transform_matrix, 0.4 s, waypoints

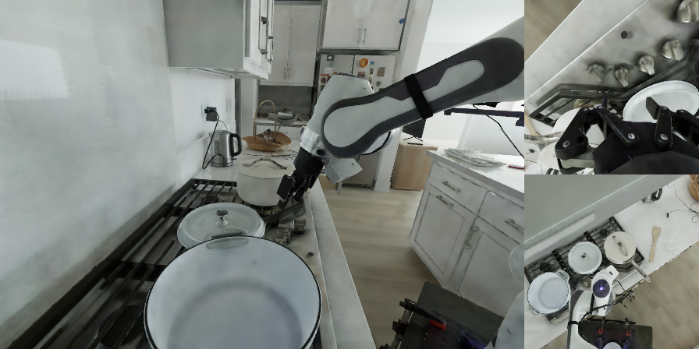R 526 104 129, 31 7 -95, -1 100 7, 70. Camera 196 586 426, 63 -69 -35, -73 -68 3
matrix: -0.950 -0.006 0.313 0.526 0.017 0.997 0.070 0.104 -0.313 0.072 -0.947 0.129; gripper: 0.070

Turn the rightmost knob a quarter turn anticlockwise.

matrix: -0.850 0.508 0.140 0.524 0.510 0.860 -0.024 0.064 -0.133 0.051 -0.990 0.113
